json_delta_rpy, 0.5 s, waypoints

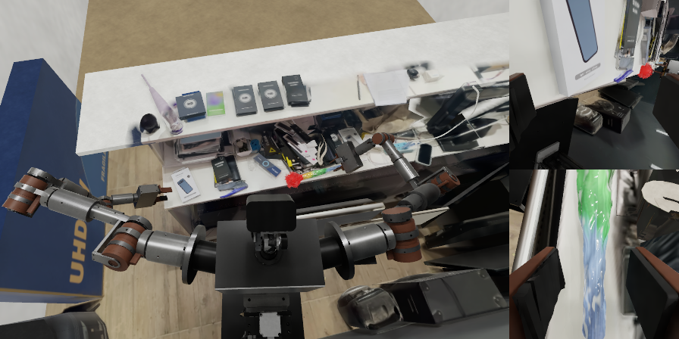R 489 -414 59, -2 49 -87, 96 27 13, 39. L 340 468 90, 32 -78 -54, 19 -50 84, 71. Camera -182 38 1325, 46 -1 -89, -3 -100 0

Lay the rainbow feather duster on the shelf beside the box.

{"right": {"position": {"x": -1.1, "y": 17.4, "z": -30.8}, "rotation": {"roll": -0.1, "pitch": 0.0, "yaw": 0.2}, "grip": 0.49}, "left": {"rotation": {"roll": 0.0, "pitch": -0.1, "yaw": 0.0}, "grip": 1.00}}
